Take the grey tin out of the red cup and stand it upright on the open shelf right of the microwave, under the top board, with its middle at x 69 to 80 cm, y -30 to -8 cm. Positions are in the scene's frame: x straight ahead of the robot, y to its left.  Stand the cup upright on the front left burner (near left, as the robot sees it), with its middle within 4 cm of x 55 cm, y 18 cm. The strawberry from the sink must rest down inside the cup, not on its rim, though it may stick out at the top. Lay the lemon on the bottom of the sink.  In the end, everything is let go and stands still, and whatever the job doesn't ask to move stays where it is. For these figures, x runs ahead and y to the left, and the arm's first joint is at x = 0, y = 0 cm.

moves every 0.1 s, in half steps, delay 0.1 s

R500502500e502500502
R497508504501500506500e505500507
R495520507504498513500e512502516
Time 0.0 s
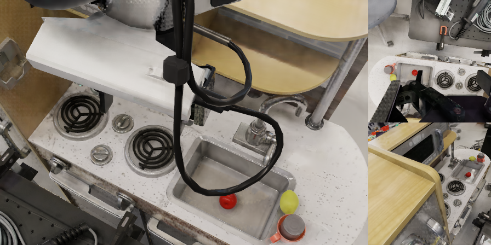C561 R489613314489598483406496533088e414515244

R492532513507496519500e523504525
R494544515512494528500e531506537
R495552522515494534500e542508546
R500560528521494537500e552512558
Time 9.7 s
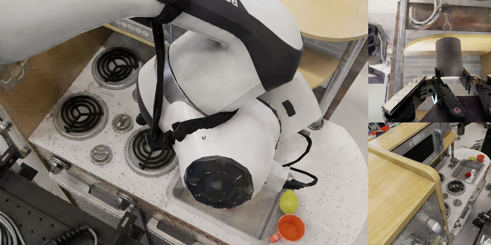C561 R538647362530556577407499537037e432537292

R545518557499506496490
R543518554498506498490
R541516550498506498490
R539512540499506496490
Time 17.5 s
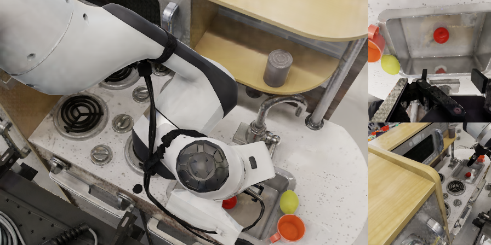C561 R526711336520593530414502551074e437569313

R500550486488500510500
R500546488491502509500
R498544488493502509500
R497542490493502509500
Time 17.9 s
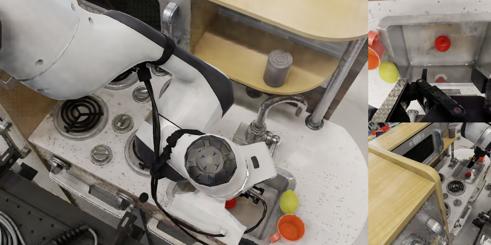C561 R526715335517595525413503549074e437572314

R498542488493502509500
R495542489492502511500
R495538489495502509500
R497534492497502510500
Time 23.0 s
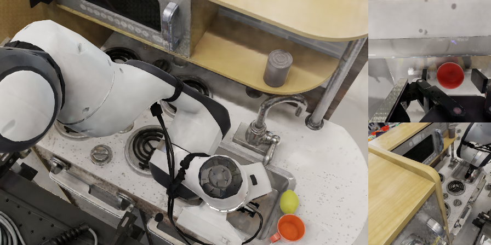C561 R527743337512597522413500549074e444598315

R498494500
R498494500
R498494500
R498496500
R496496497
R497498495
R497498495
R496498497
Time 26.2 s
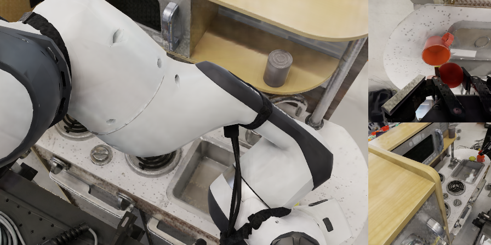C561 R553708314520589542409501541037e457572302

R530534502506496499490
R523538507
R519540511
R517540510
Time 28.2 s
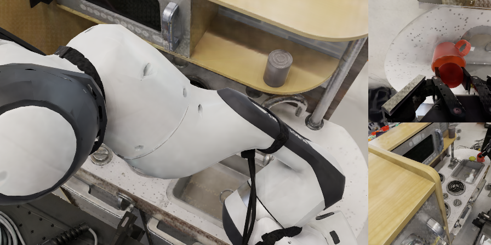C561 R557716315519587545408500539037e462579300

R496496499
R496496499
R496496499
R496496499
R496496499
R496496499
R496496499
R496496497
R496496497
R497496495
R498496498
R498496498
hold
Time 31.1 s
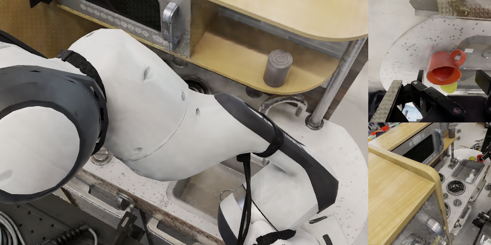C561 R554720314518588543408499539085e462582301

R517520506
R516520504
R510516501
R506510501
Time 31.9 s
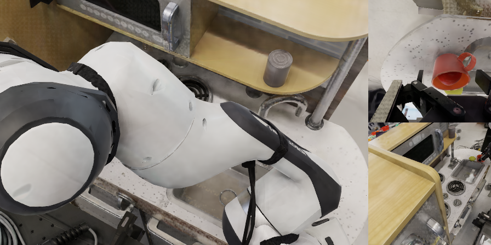C561 R557723314519587545408500539085e463585300

R496496499
R496496499
R496496499
R496496499
R496496499
R496496499
R496496499
R496496499
R496496499
R496496499
R496496499
R498496500
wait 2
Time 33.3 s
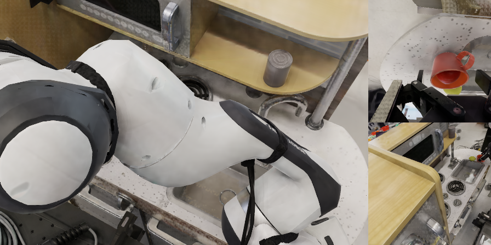C561 R556722315519587545408500539085e463584300

hold
R500502498500502500460
R500502498500500500460
R500502498500500500460
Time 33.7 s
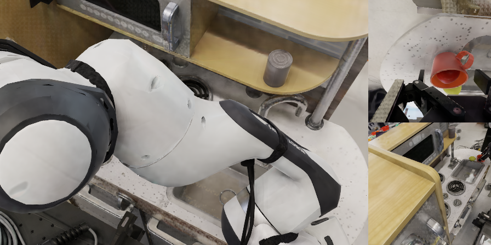C561 R556722314519587545408500539073e463584300

R502500500500500500460
R502500500500500500460
R502500500500500500460
R502500500500500500460
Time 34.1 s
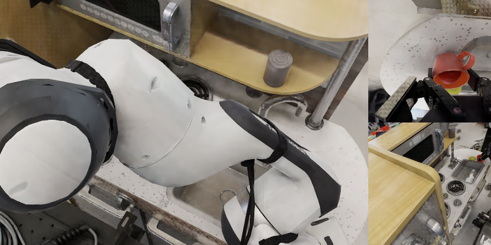C561 R556722314519587545408500539058e463584300

R502500500500500500460
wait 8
R500474500
R500450500
R482416512500496500490
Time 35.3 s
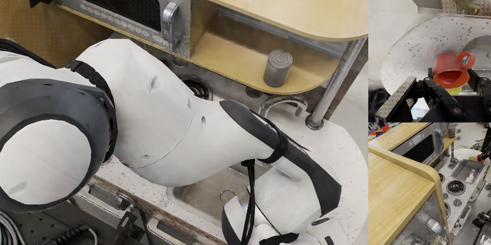C561 R557720314519587545408501539058e462582300

R460390523500494502490
R432398535499490504490
R413414544499486504490
R399442546499484506490
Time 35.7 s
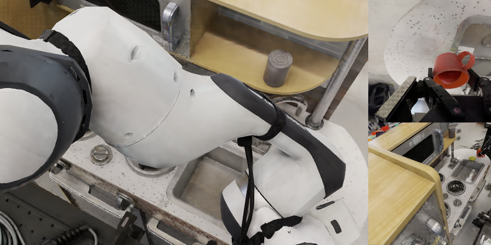C561 R552706321518587546406501534058e456572302

R395462544499482504490
R399474540498480502490
R404476539498478502490
R408474540498478500490
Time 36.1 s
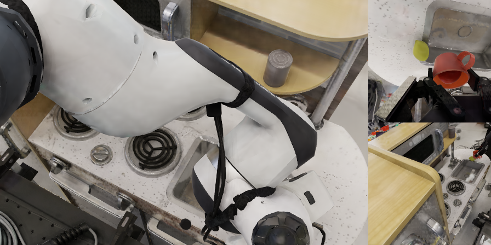C561 R540702328513587547404500527058e450564304

R409472542498478500490
R409470544498478500490
R409470544498478498490
R409470544498478498490
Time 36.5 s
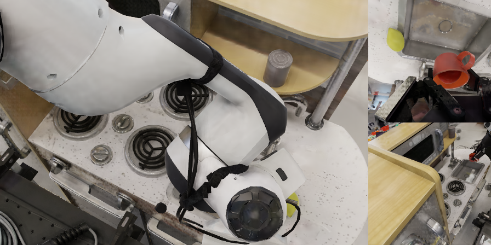C561 R527699337507587548401499516058e442559306

R411470544498480498490
R411470544498480498490
R413470544498478498490
R411472544498478498490
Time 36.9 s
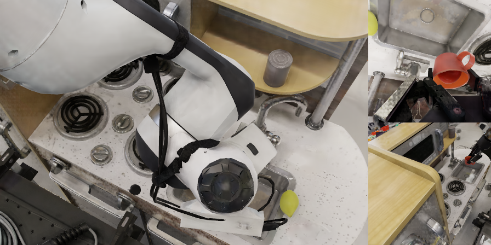C561 R514696345503587549400499507058e435554306

R413474542498478498490
R411478542498478498490
R412482540498476498490
R412486540498476498490
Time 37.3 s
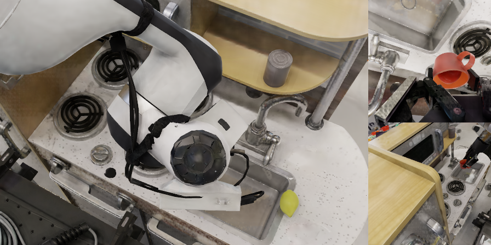C561 R503694352498587549400499499058e430550306

R414490538498476498490
R414494538498476498490
R414496538499476496490
R416500537499476496490
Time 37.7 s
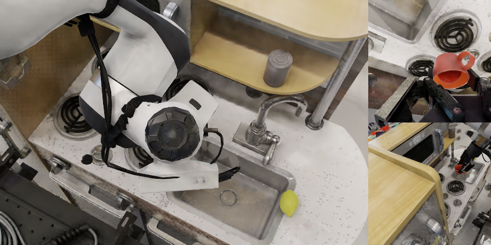C561 R490694359493587548401499488058e425548306

R416504537499476496490
R416508537501476496490
R416512537501476496490
R418516535501476496490
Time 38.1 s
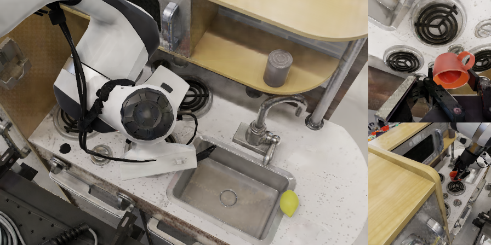C561 R476696366487587547403498476058e421548307

R420518535501476496490
R422522538499476496490
R424526538499478496490
R426530540499478494490
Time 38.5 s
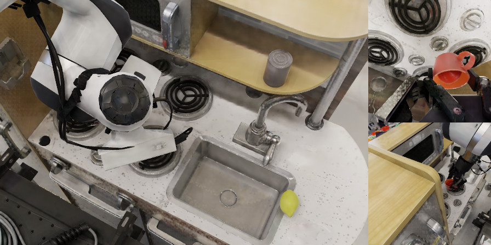C561 R463697371481587546406498465058e417549308

R427534542499476494490
R429538545499476494490
R431540547499476494490
R433546547499476494490
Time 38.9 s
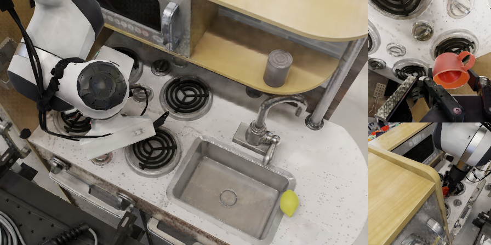C561 R450700377476587544411498455058e412550310

R437550544499478494490
R459544533499482494490
R474552525499486494490
R487556518499490494490
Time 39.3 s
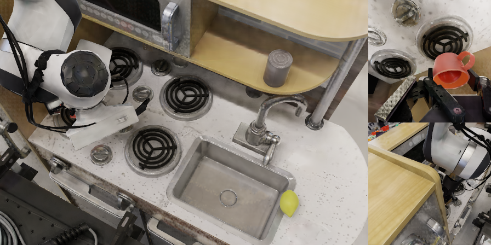C561 R440704382472587541415498447058e409554312

R494558517499492494490
R496556516501494494490
R500544516501496494490
R504540513501498494490
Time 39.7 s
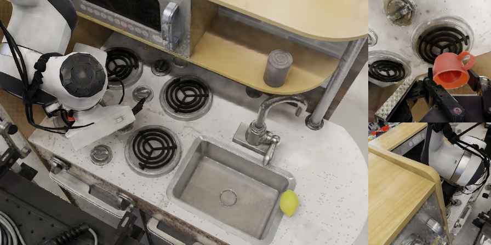C561 R437710383471587540417498444058e408558315

R506538513
R507536511
R507538511
R507538509
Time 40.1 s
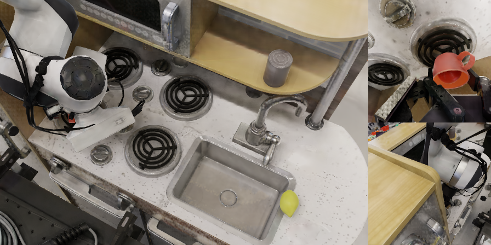C561 R437713384471587540417498444058e408561316

R507538509
R507534509
R509528509
R509522509
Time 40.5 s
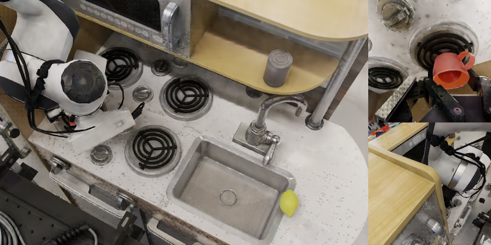C561 R437715384472587539417498444058e408563317

R509518509
R509516509
R507516507
R507514505
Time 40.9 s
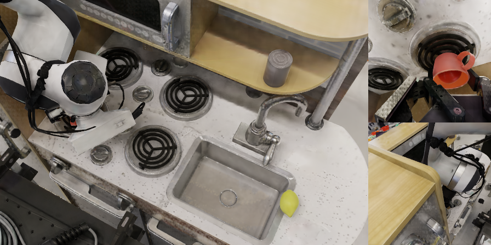C561 R438716384472588540417499444058e408564318

R506512503
R504506503
hold
hold
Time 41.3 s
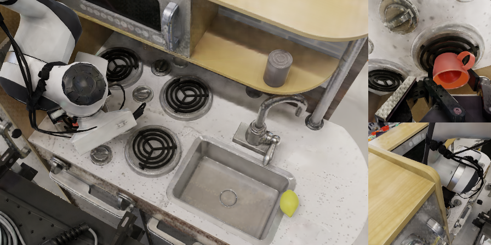C561 R438717385473588540417500444058e408565318

hold
hold
R500500500500498500515
R500500500500498500515
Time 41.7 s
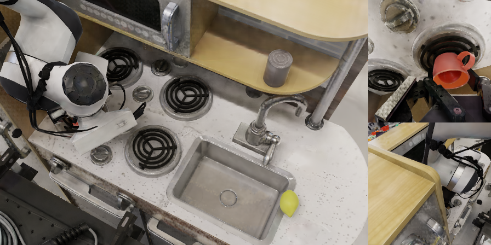C561 R438717385473588540417500444061e409565318

R500500498500500500515
R500498498500500502509
R503474494
R507448491
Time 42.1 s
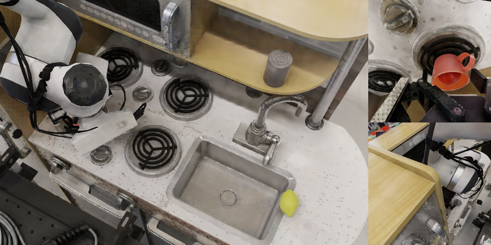C561 R438718384473588540417500444073e409564318

R519412478
R529378466500502502500
R545380454501506504500
R554396447501510506500
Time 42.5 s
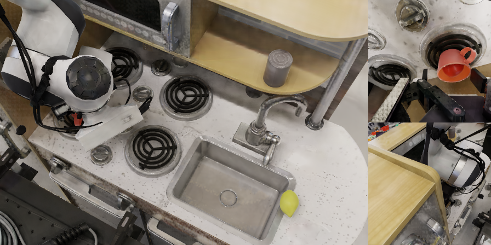C561 R444709384475588541418503443073e411559315

R563426442501514508500
R565454440501514510500
R567470443500512512500
R566476447502510512500
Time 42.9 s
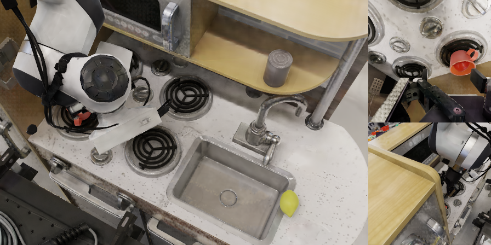C561 R457702378479587544413504450073e415553311

R567476451505510511500
R569476455505510509500
R569476457505510509500
R568478459505510509500
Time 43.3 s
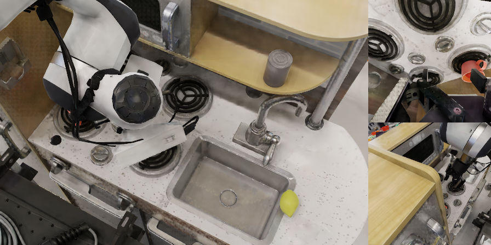C561 R471701372481586547410503457073e422553310

R570480459505510509500
R572482462505508509500
R574484462505508509500
R576488464505510509500
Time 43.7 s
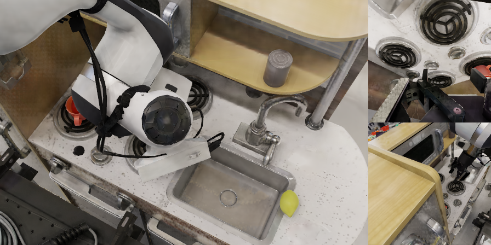C561 R486698365483584551406503465073e429553308

R576492464503510506500
R576496462503510506500
R574500462501510506500
R574502462501512508500
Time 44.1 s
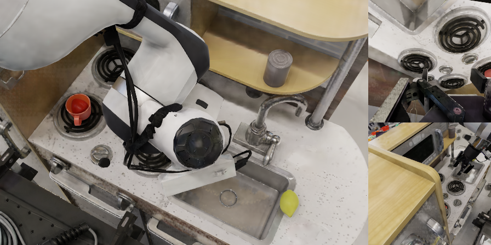C561 R499698359487584554404503472073e435554307

R574504460501514508500
R575506458501514508500
R573508458501516508500
R573508458499518508500
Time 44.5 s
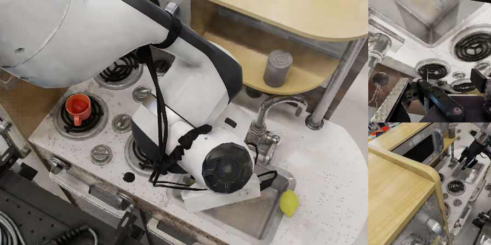C561 R512700352492583555402504479073e441557305

R573510458499520508500
R573510458499520508500
R572510460501520508500
R572510460501522508500
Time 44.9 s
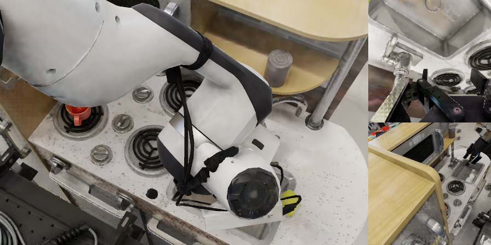C561 R522702345496584554401504487073e446561304

R575512458503522508500
R577512458503522508500
R576512460503522508500
R578510460501522508500
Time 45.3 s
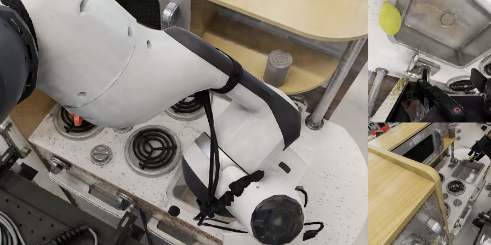C561 R534704337501584554400503498073e452565303

R578510462501522506500
R574510464501520506500
R552506477503516506500
R545506482503514506500
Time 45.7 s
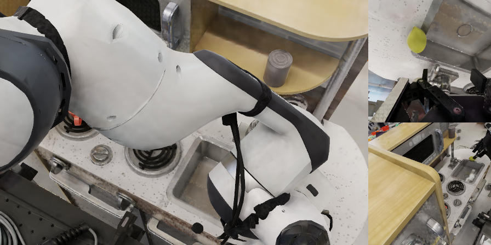C561 R546707329507584553400503508073e458570300

R540504485503512506500
R538502487503512506500
R534500489503510506500
R523498495503508506500
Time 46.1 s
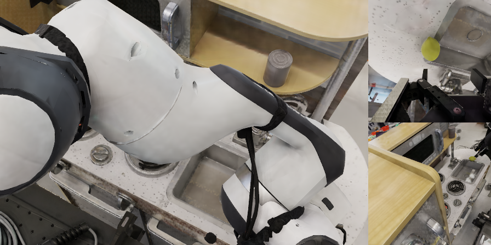C561 R552708326510584553401503513073e460573299

R519496497503506506500
R516494498503506506500
R516494498503506506500
R516494498503506506500
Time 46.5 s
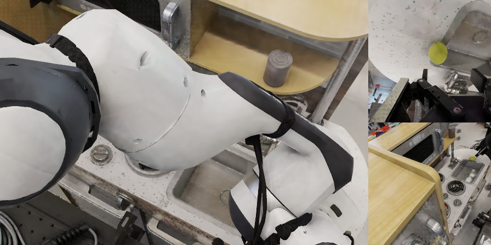C561 R555708324511584553401503515073e462575298

R514494498503506506500
R515496496503506506500
R510494499503506506500
R506494503503504506500
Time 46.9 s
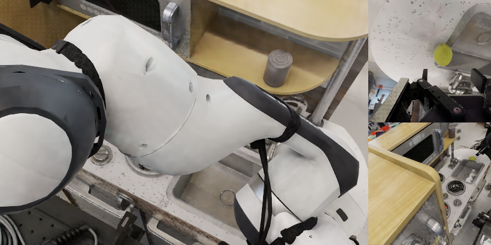C561 R557709323512584553401503517073e463576298

R501492506503504506500
R499492508503502506500
R499490508503502506500
R499490508501502506500
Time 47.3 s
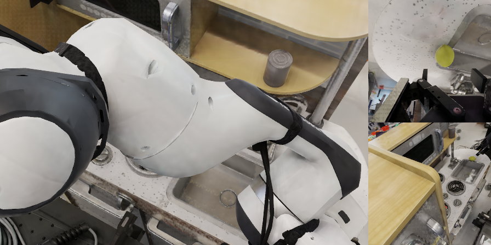C561 R557709323511584553402503517073e463576298

R499492504501502506500
R497496504
R494500501
R494502501
